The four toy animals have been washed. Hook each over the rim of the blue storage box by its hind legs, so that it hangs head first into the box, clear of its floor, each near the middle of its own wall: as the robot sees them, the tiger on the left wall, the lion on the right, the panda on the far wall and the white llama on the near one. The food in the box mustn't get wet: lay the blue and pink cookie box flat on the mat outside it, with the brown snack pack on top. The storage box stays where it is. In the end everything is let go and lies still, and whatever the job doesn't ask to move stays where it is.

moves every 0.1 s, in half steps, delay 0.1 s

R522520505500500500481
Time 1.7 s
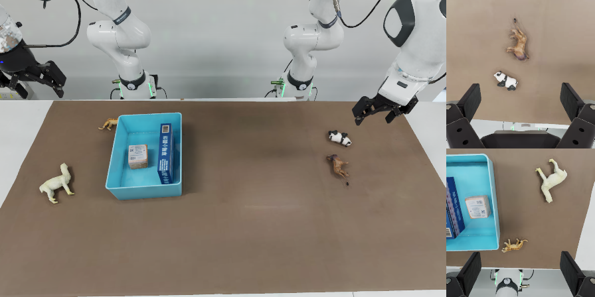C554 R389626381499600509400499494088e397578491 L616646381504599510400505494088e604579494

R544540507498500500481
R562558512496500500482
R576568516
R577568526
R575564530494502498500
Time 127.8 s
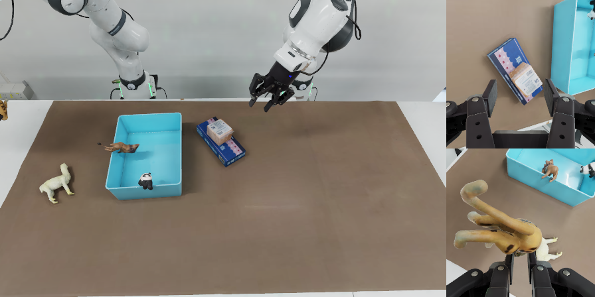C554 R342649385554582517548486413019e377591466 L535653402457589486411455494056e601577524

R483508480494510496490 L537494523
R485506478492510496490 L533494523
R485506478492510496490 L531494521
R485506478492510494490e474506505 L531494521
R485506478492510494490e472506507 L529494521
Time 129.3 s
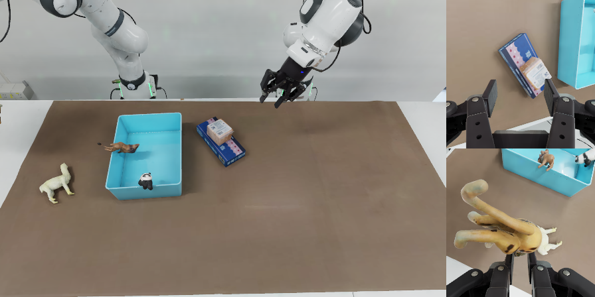C554 R336653383556582512543483411019e372593466 L543652405457589487410456496056e602578529

R504498494 L498502496
R504498496 L500502496
R504500496 L498502496
L498502496
L498502496
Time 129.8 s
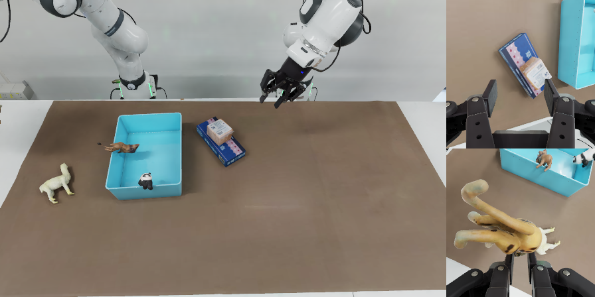C554 R336652382557582511543483411019e372593466 L543652405457589487410456496056e602578529

L498502496
L498502496
L498502496
L498500496
L498500496
L498500496
L498498496
L498498496
L498496496
L498496496
R530502505496500500490 L472496495
R560504506494498500490 L448498495
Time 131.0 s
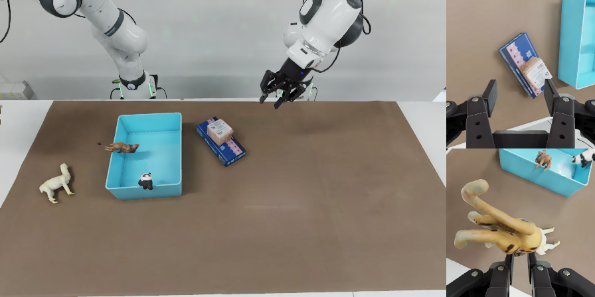C554 R337652382557582511542482411019e372593466 L542652405457589487410456495056e602577529

R590506512492496500490 L426500494
R588502518492496500490 L432502494
R595498526492496500490 L428502492
R599498532492498500490 L424500492
R605502537490496500490 L418498492
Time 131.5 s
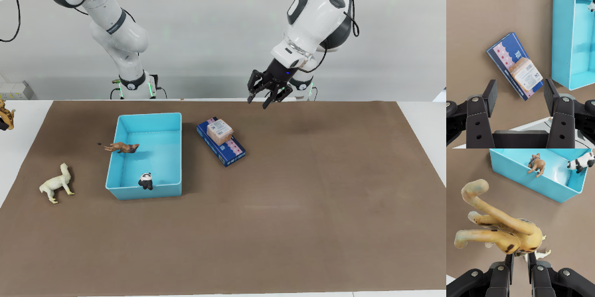C554 R348654380557582508544478413019e378588470 L532652405457589487410456497056e600577525

R587504536492496500490 L432498494
R591506536492496500490 L430498494
R593508536492496500490 L428500492
R601510535492496500490 L420500492
R587508532492496500490 L434500492
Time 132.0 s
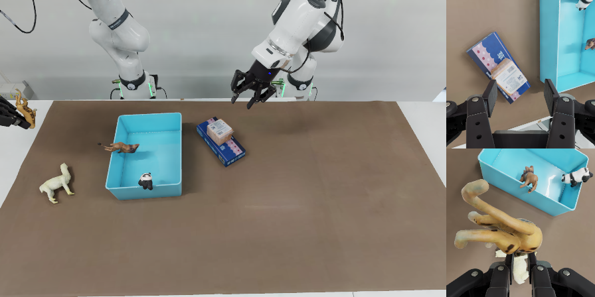C554 R363654381557582505546474415019e385582480 L518652404456589488411455497056e597577520

R589506532492496500490 L432502492
R593506530490496500490 L430502490
R601506531488496500490 L424502490498496496500
R585506530490498500490 L438502490496496494500
R589506532490498502490 L462502491496496494500
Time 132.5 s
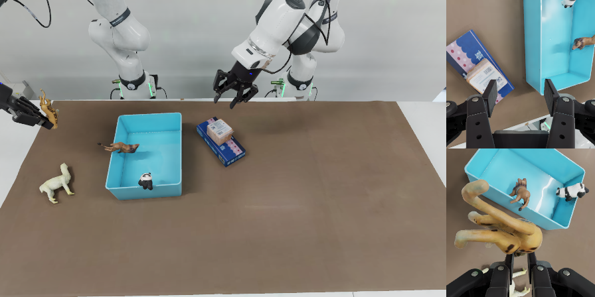C554 R379655383557582503548470417019e390579488 L505652404454588488412453496056e595577514

R591506532490496502490 L484502492498498494500
R601506533490496502490 L500500492498498494500
R583506532492496500490 L504500494498496492500
R585506532490496500490 L504500496496496492500
R587508532488496500490 L506500496496496492500
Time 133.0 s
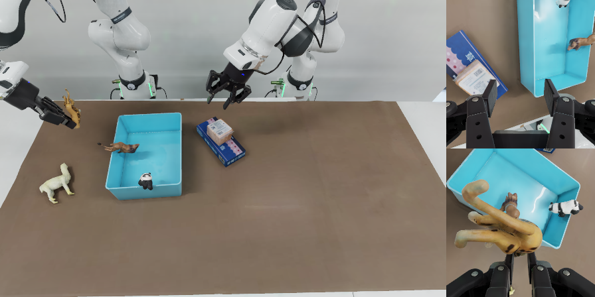C554 R394656384557582500549466420019e394577497 L501652404454588488412453496056e594577512

R595508530488496502490
R579508530490496502490
R583506532490496502490
R585506532490496502490
R593508532488496502490
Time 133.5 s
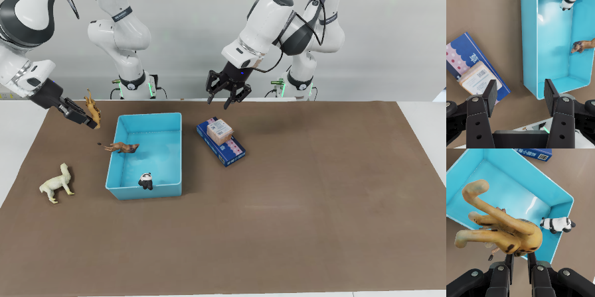C554 R409657385557582497551461423019e396576503 L501652403457589486410456495056e594577512

R577506530490496504490
R579506532490496504490
R583506532490496502490
R591508530488496502490
R573508530490496502490
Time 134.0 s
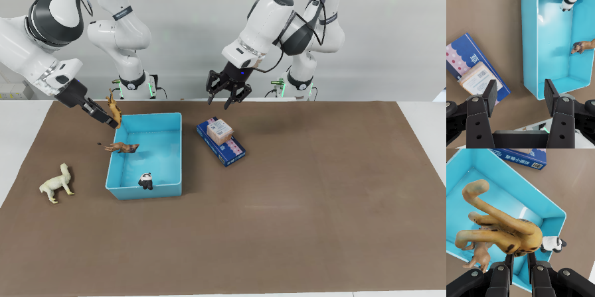C554 R423658386557582494552458425019e398575508 L501652403457589486410456495056e594577512

R575508532490494504490
R579506530488494504490
R585506530488496504490
R573506530490496504490
R563506530490496504490
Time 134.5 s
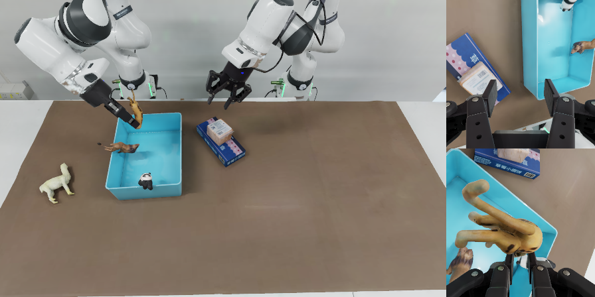C554 R441659388557582491554455429019e400575511 L501652403457589486410456495056e594577512

R551506527490496502490e493502532
R545504525490496502490e491502530
R541504525492496502490
R533502525494496502490
R525500525494498502490
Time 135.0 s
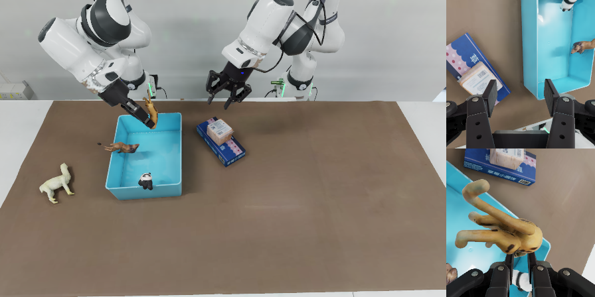C554 R451660389556582489555453432019e401576512 L501652403457589486410456495056e594577512

R519500522494498502490
R519500522494498502490
R521502525494498502490
R521502525494496502490
R517502524494496502490
